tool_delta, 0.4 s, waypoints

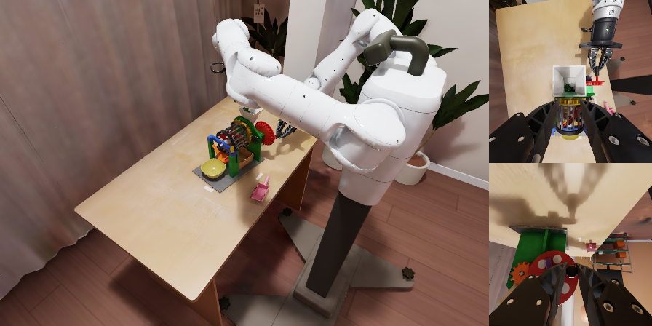R 146 741 948, -61 50 -62, 71 0 -70, 16. L -2 569 956, 18 97 19, 72 0 -69, 36. Camera 856, 0 69 72, 100 0 0

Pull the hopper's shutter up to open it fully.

R476500486500500500484 L500500500500500500501
